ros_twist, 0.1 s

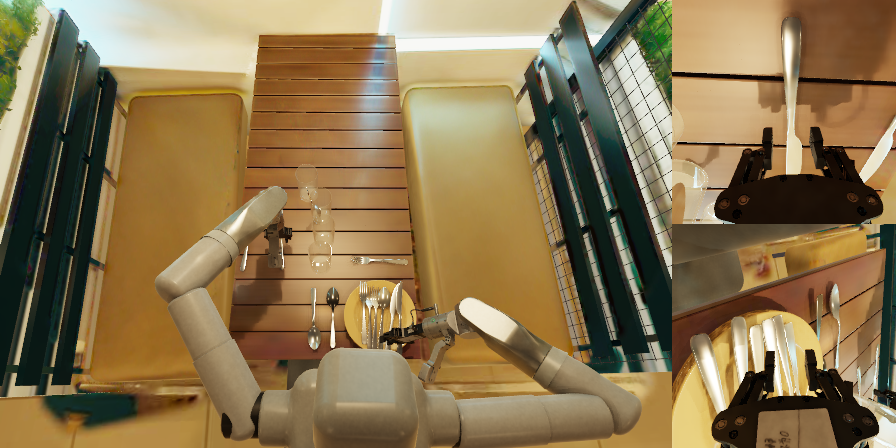R 184 -105 101, -17 70 -70, 11 72 69, 26. L 497 243 52, -1 0 -100, -11 99 0, 33. Camera 68 54 1231, 39 0 -92, 4 -100 1

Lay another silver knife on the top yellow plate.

right_twist: {linear: {x: 0.000, y: 0.000, z: 0.000}, angular: {x: 0.00, y: 0.00, z: 0.00}}
right_gripper: {position: 0.026}
left_twist: {linear: {x: -0.007, y: 0.000, z: -0.024}, angular: {x: 0.00, y: 0.00, z: 0.00}}
left_gripper: {position: 0.033}
